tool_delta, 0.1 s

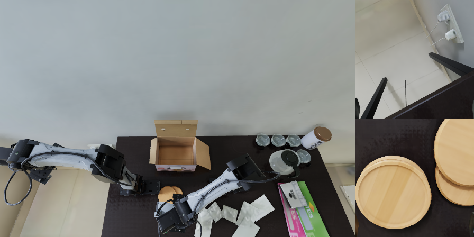R 3 925 39, -13 99 2, 10 -1 99, 97. L -503 747 212, -21 96 20, 43 -10 90, 98. Camera 1001, 1 86 50, 100 -1 0

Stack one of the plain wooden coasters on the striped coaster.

R535534492497518507501 L500500500500500500501
